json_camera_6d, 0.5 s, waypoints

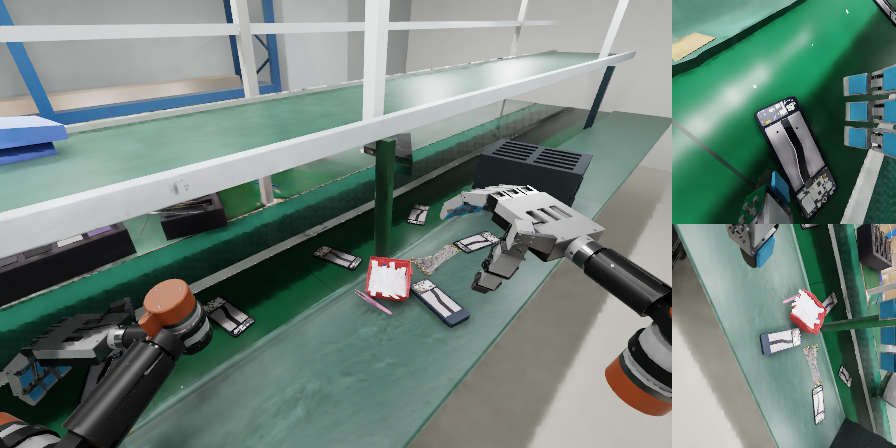R 268 69 599, -13 75 65, -25 61 -76, 141, tips -101 -33 150, -163 -199 128, -135 -219 125, -105 -237 123. L -512 307 691, -3 91 40, -88 17 -44, 90, tips -102 51 143, -125 156 144, -98 174 142, -67 185 140. Base. Camera 649, -2 -85 -52
{"right": {"position": [0.268, 0.069, 0.599], "rotation": [0.961, 0.255, -0.109, -0.247, 0.607, -0.756], "gripper": 0.141, "thumb": [-0.101, -0.033, 0.150], "index": [-0.163, -0.199, 0.128], "middle": [-0.135, -0.219, 0.125], "ring": [-0.105, -0.237, 0.123]}, "left": {"position": [-0.512, 0.307, 0.691], "rotation": [0.468, 0.368, -0.803, -0.883, 0.169, -0.437], "gripper": 0.090, "thumb": [-0.102, 0.051, 0.143], "index": [-0.125, 0.156, 0.144], "middle": [-0.098, 0.174, 0.142], "ring": [-0.067, 0.185, 0.140]}, "base": [0.000, 0.000, 0.000]}

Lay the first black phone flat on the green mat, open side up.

{"right": {"position": [0.268, 0.069, 0.599], "rotation": [0.961, 0.253, -0.110, -0.246, 0.606, -0.756], "gripper": 0.142, "thumb": [-0.101, -0.034, 0.149], "index": [-0.163, -0.199, 0.128], "middle": [-0.135, -0.219, 0.125], "ring": [-0.105, -0.237, 0.123]}, "left": {"position": [-0.513, 0.320, 0.700], "rotation": [0.485, 0.367, -0.794, -0.874, 0.171, -0.455], "gripper": 0.093, "thumb": [-0.102, 0.051, 0.143], "index": [-0.125, 0.155, 0.144], "middle": [-0.098, 0.174, 0.142], "ring": [-0.067, 0.185, 0.140]}, "base": [0.000, 0.000, 0.001]}
